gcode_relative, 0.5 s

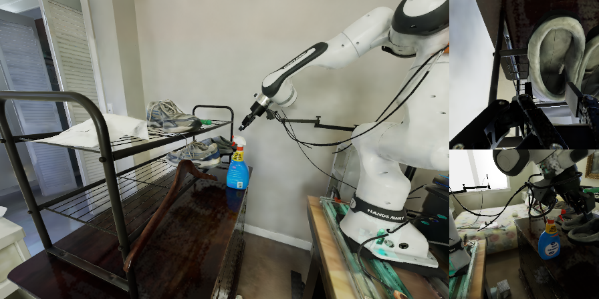R 539 -269 288, 58 -1 -81, 5 100 2, 41. Camera 324 576 405, 34 -90 -28, -93 -36 4

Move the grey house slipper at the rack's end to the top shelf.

G91 G1 X0.5 Y-0.2 Z0.5 A0.0 B0.0 C0.0 S40.9
